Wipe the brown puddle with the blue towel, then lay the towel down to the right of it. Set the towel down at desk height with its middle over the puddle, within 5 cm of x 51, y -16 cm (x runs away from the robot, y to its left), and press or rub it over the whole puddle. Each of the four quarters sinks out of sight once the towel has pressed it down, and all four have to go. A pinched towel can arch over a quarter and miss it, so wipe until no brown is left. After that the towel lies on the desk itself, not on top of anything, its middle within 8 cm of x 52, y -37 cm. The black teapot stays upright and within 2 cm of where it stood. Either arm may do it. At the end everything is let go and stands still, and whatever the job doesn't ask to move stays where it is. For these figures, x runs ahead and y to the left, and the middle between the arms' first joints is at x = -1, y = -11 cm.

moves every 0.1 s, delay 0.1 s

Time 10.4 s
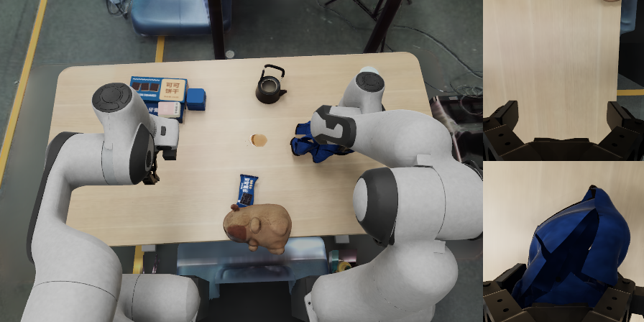C570 R576775374500600500516500401068e571637285 L444722333501600500501500400085e444637214

R480501514500490500490
R466501520500488500490
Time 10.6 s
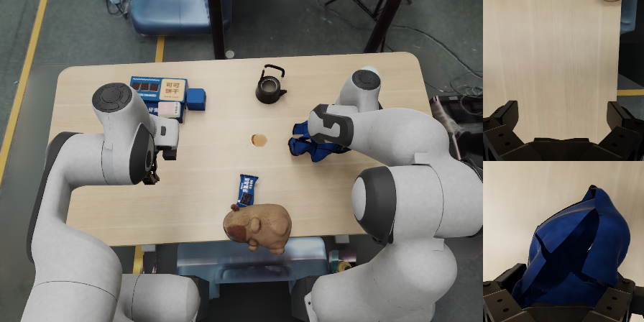C570 R573775376500600500521500402068e570638286 L444722333501600500501500400085e444637214

R477502513500493500490
R482501508500494500490
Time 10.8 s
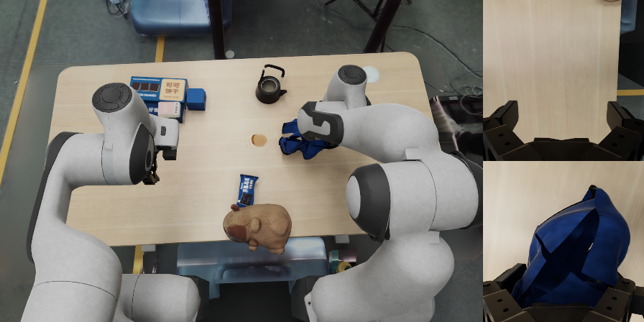C570 R564775380500600500530500405068e568639289 L444722333501600500501500400085e444637214

R477501507500491500490
R462501511500488500490
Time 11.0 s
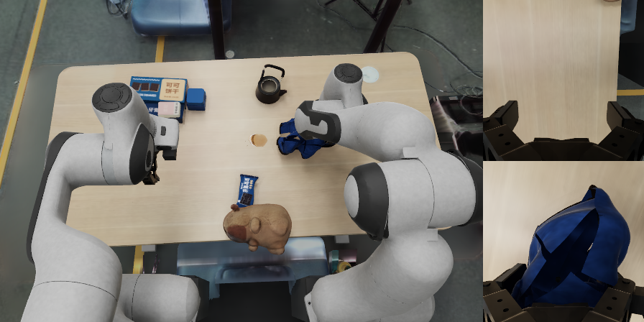C570 R563775381500600500534500406068e568639289 L444722333501600500501500400085e444637214

R475501508499493500490
R482501503499493500490
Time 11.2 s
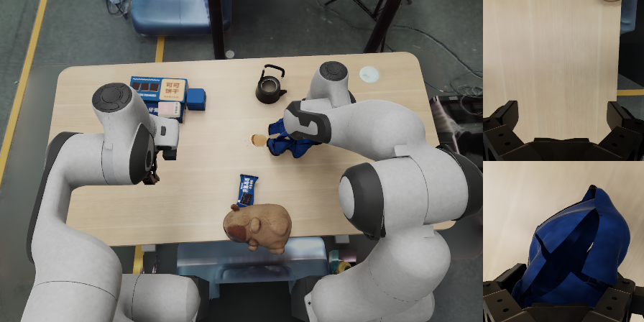C570 R553775382500600500542500409068e566640291 L444722333501600500501500400085e444637214

R477501500500490500490
R460501499500488501490
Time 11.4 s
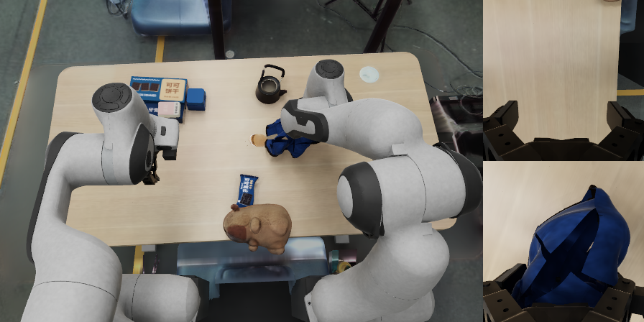C570 R552775382500600499547499411068e565640291 L444722333501600500501500400085e444637214

R473502500500493500490
R482506501
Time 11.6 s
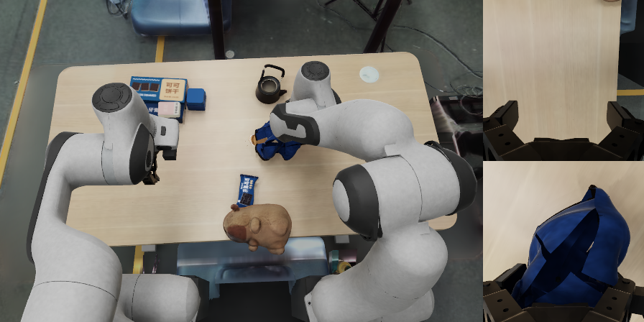C570 R542775381500600499554500416068e563641291 L444722333501600500501500400085e444637214

R480512500
R471513498
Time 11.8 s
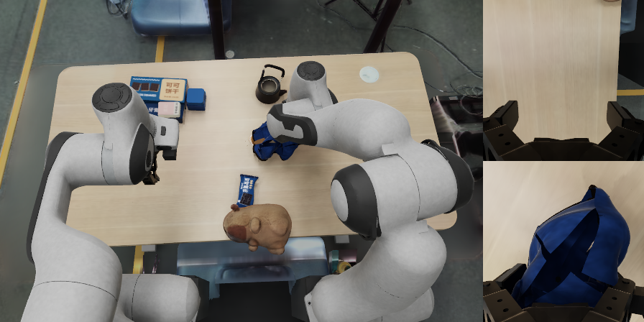C570 R539777381500600499554499416068e562642293 L444722333501600500501500400085e444637214

R475517500
R485521503
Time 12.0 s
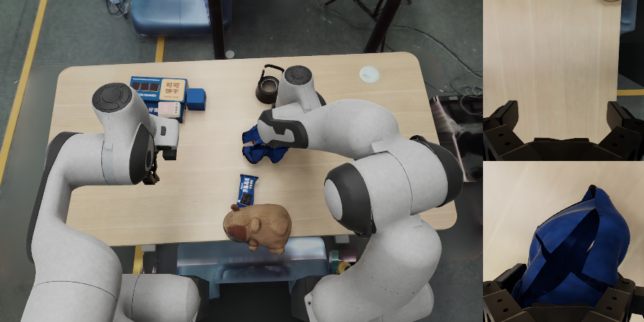C570 R533780380500600499554499416068e560643295 L444722333501600500501500400085e444637214

R488527504
R487527503
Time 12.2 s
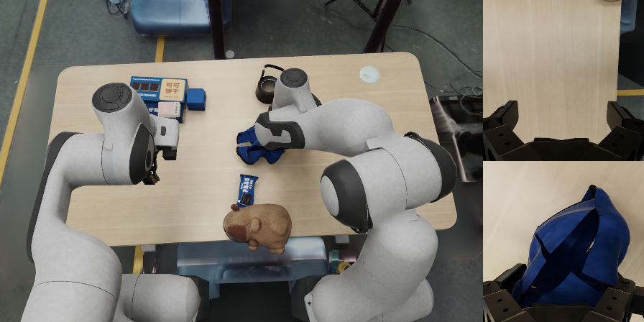C570 R531784381500600499554499416068e559645297 L444722333501600500501500400085e444637214

R492522503
R495519504
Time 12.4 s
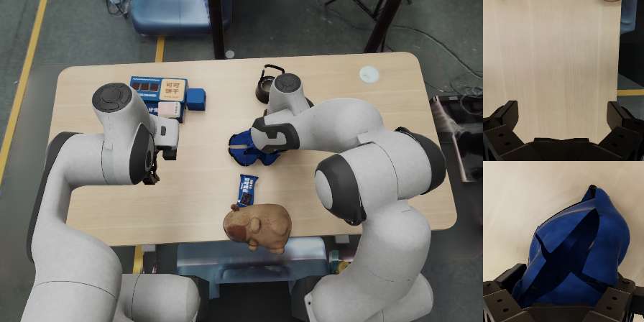C570 R529790381500600499554499416068e557648301 L444722333501600500501500400085e444637214

R488512503
R481505502
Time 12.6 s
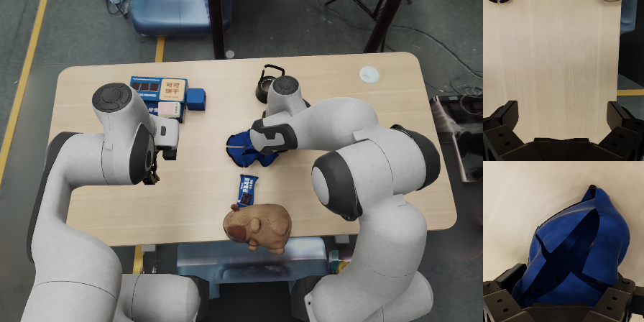C570 R528792382500600499554499416068e557650302 L444722333501600500501500400085e444637214

R470501502
R465502503
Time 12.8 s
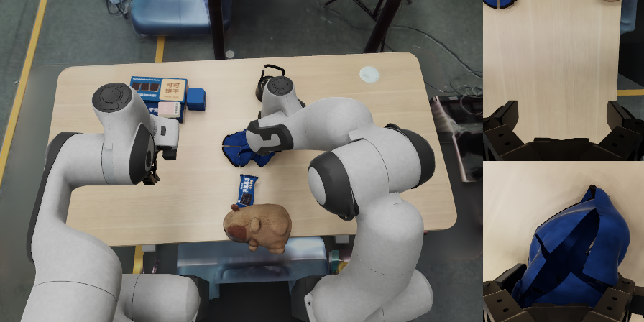C570 R521792382500600500554500416068e554651303 L444722333501600500501500400085e444637214

R469503505
R470503505
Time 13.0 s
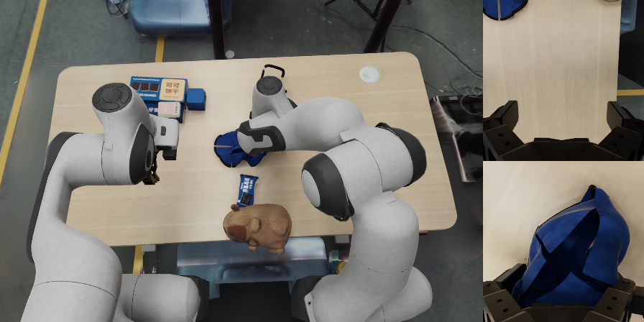C570 R514792382500600500554500416068e552652304 L444722333501600500501500400085e444637214

R469503505
R476503504
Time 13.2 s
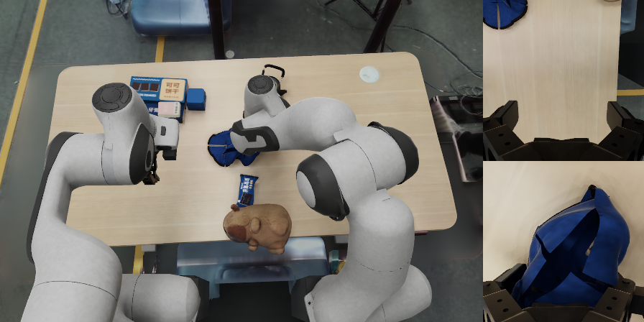C570 R510792383500600500554500416068e550653304 L444722333501600500501500400085e444637214

R490503504
R503503505
